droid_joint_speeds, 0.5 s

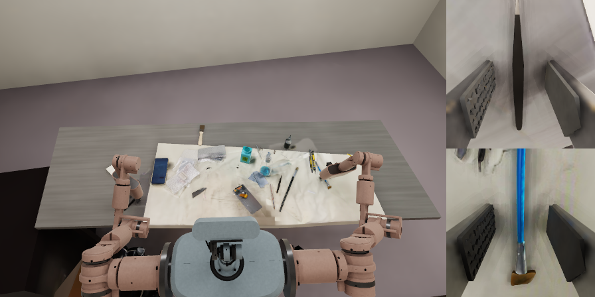R joints -62 50 94 -79 43 99 -22, 530 -548 0, 24 10 -97, 23 -97 -4, 43. L joints -121 -87 99 -94 -6 128 26, 444 464 14, -6 4 -100, -59 -81 0, 42. Camera -172 2 1315, 57 0 -82, -3 -100 -2

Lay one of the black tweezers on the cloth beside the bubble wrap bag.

[-0.02, -0.01, 0.01, -0.02, 0.01, -0.01, 0.00, 1.00, -0.01, 0.00, -0.01, 0.02, -0.01, 0.00, 0.01, 1.00]
